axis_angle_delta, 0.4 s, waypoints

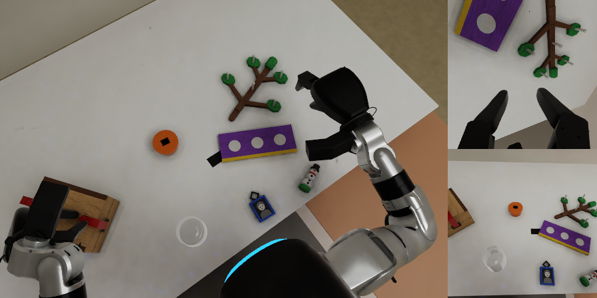R 306 -331 124, 45 -16 -88, 89 15 43, 42, tips -4 74 146, 0 131 144, -47 55 75. L 336 249 115, -16 -48 -86, 89 31 -34, 29, tips 12 84 134, 13 131 133, 55 59 66. Camera 116 21 765, 28 -17 -95, -54 -84 -1

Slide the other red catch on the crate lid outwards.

right position: 0.0 0.0 0.0; rotation: 0.11 -0.84 0.53 0.1; gripper: 3.9; thumb: 0.0 0.0 0.0; index: 0.0 0.0 0.0
left position: -0.1 -0.3 -1.0; rotation: -0.74 -0.03 -0.67 0.6; gripper: 2.7; thumb: 0.0 0.0 0.0; index: 0.0 0.0 0.0
